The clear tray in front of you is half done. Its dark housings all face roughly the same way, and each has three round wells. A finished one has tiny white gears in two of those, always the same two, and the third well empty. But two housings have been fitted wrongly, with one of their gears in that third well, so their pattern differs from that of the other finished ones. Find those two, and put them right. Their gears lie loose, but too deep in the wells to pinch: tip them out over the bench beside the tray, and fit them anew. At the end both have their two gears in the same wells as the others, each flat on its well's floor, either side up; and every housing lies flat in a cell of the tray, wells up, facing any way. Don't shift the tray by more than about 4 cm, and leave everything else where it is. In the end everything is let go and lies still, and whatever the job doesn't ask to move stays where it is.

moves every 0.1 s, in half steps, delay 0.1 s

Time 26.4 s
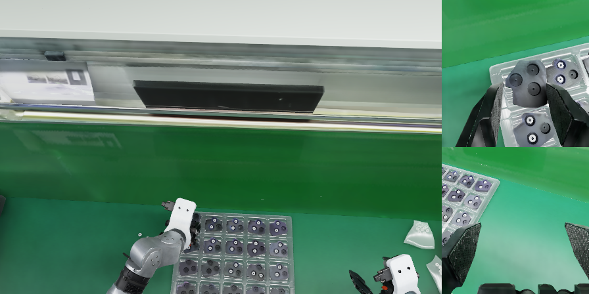C561 R575718296469560574594508533083e576714235 L477745331521577561595498470040e443713270

L506524505
L506508505
L508500505
L508494505
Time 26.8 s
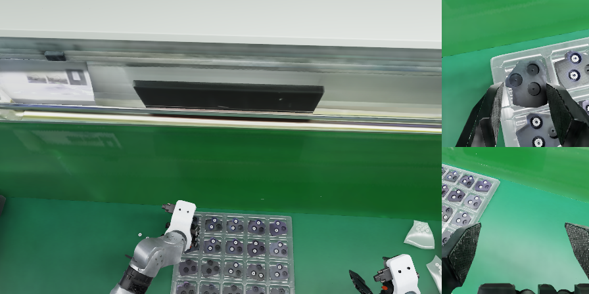C561 R575718296469560574594508533083e576714235 L476750331517579559596499473040e444714270

L508494505
L508492505
L508492505
L508492503
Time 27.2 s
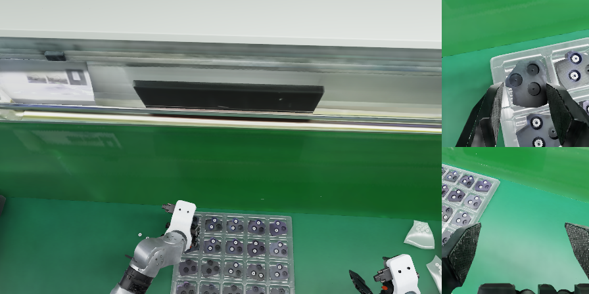C561 R575718296469560574594508533083e576714235 L476750331518579559596499473040e444714270

L506492503
L504494504
L504498502
hold
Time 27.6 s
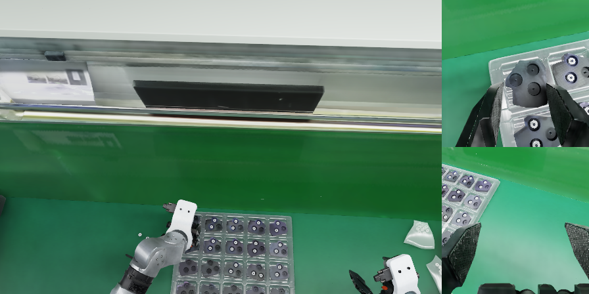C561 R575718296469560574594508533083e576714235 L477749332518578560596499472040e444714270

hold
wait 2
L498504500
L496508500500502500500
L496512500
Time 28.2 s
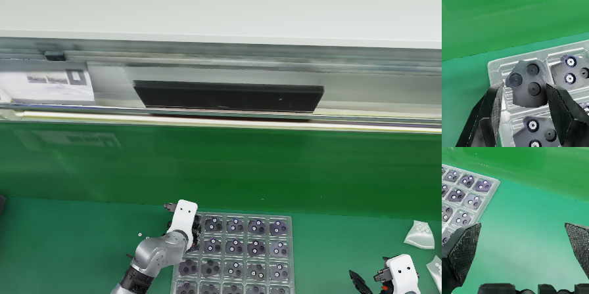C561 R575718296469560574594508533083e576714235 L477749332519578560596499471040e444714270

L494516501
L492518499
L494516499
L494512497
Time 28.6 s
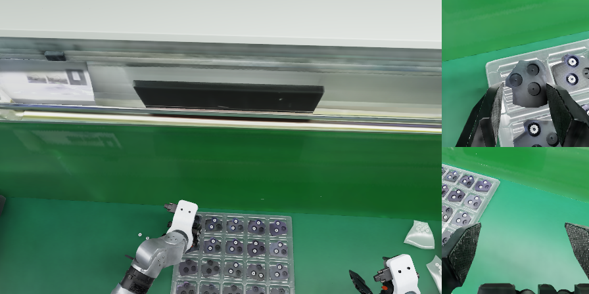C561 R575718296469560574594508533083e576714235 L477751332520577560596499470040e444714270

L494508499
L496508496498500500514
L496506498
L496506498
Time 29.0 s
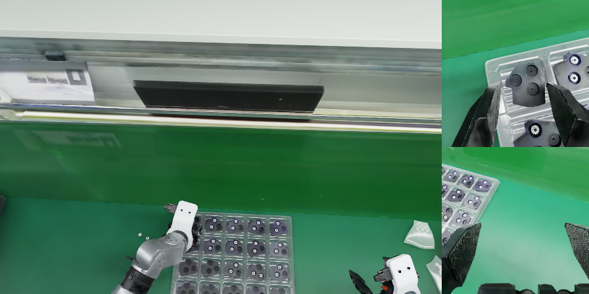C561 R575718296469560574594508533083e576714235 L477752332520577560595499470048e444714269

L494504499498498500492
L496502498500500500491
L498502498500500500494
hold
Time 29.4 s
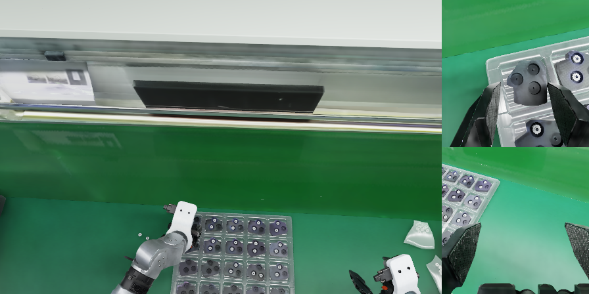C561 R575718296469560574594508533083e576714235 L477752332520578560596499471045e444714269

hold
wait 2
L500490500
L500480500
L500472500
